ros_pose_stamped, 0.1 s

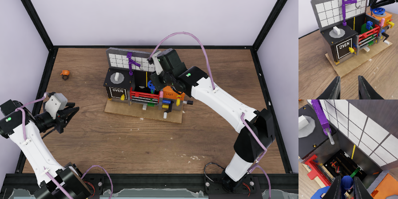R 372 -2 240, 59 39 -70, 58 -82 3, 13. L 213 286 267, 66 -65 -37, -70 -71 0, 20. Camera -178 25 979, 51 -1 -86, 0 -100 1
right_pose: {position: {x: 0.3723, y: -0.0022, z: 0.2404}, orientation: {x: -0.878, y: -0.285, z: -0.370, w: 0.103}}
right_gripper: {position: 0.0125}
left_pose: {position: {x: 0.2134, y: 0.2865, z: 0.2670}, orientation: {x: 0.766, y: -0.315, z: 0.519, w: 0.213}}
left_gripper: {position: 0.0199}

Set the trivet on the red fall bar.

right_pose: {position: {x: 0.3695, y: 0.0016, z: 0.2346}, orientation: {x: -0.879, y: -0.284, z: -0.366, w: 0.114}}
right_gripper: {position: 0.0000}
left_pose: {position: {x: 0.2132, y: 0.2863, z: 0.2672}, orientation: {x: 0.766, y: -0.315, z: 0.519, w: 0.213}}
left_gripper: {position: 0.0192}
